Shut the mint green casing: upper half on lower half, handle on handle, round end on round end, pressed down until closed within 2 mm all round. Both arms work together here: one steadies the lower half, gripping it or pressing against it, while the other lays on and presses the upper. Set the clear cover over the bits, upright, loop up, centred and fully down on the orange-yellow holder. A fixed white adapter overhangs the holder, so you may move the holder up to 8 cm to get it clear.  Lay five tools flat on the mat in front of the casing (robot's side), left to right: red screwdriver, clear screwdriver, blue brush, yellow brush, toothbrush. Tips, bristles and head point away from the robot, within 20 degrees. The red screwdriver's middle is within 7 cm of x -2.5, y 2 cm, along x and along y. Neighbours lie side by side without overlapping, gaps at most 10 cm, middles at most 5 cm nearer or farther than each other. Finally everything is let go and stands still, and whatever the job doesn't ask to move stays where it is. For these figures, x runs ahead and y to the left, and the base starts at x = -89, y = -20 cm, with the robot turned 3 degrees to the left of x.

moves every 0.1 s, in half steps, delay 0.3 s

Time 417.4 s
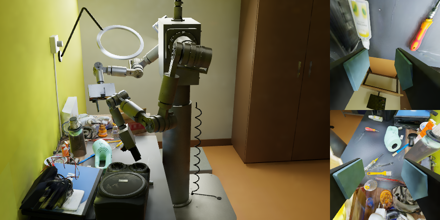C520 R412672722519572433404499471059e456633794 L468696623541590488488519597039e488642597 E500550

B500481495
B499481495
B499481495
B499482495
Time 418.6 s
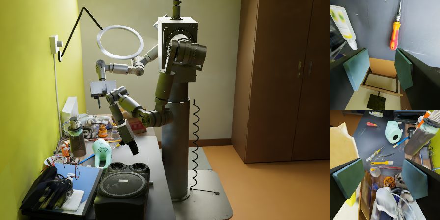C520 R411672740517572433404499474059e457633809 L464696638541590487490519598039e484642612 E500550

B499482495
B499481494
B498481495
B498481495
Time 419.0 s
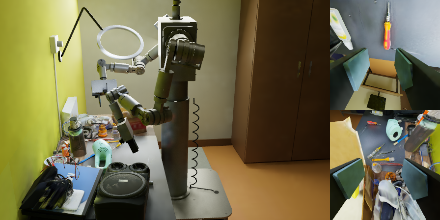C520 R411672745517572433403499475059e458633815 L463696644541590486491519598039e483642617 E500550

B498481495
B498481495
B499481495
B499482495
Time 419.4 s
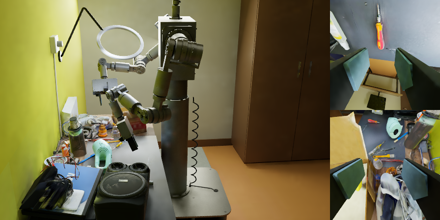C520 R411672751516572432403499476059e458633820 L462696649541590486492519598039e482642622 E500550

B499482495
B498482495
B498481495
B498481495
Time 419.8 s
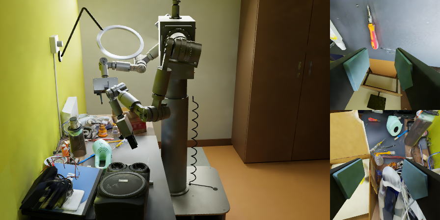C520 R411672757515572432403499476059e459633825 L461696655540590486493519598039e480642627 E500550

B498481495
B499481495
B499482495
B499482495
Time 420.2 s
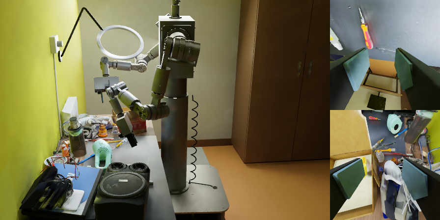C520 R412672763515572432403499477059e460633831 L461696660540590485494519598039e479642633 E500550

B498482495
B498481494
B498481495
B498481495
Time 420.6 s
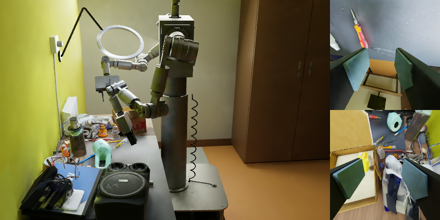C520 R412672769514572432402499478059e461633836 L460696665540590485495519598039e478642638 E500550

B499481495
B499481495
B499481495
B498481495
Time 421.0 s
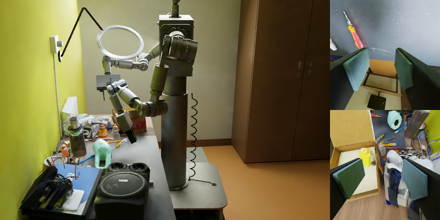C520 R412672775513572432402499479059e462633842 L459696671540590484496519598039e477642643 E500550

B498486496
B498492497
hold
hold
